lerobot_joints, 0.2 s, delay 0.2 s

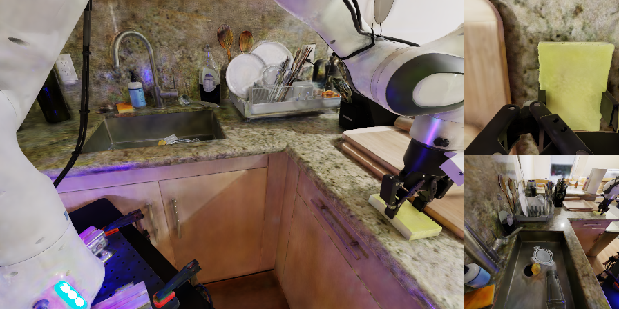R joints -19 41 -24 -93 21 129 -102, 537 -428 18, 0 1 -100, -77 64 0, 58. Camera 28 -403 366, 65 58 -49, 67 -75 -1
{"j1.pos": -18.7, "j2.pos": 40.7, "j3.pos": -23.6, "j4.pos": -93.4, "j5.pos": 20.7, "j6.pos": 129.3, "j7.pos": -102.4, "grip.pos": 66}

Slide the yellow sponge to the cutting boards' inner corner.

{"j1.pos": -12.5, "j2.pos": 39.6, "j3.pos": -23.9, "j4.pos": -95.2, "j5.pos": 20.1, "j6.pos": 130.2, "j7.pos": -96.1, "grip.pos": 20}
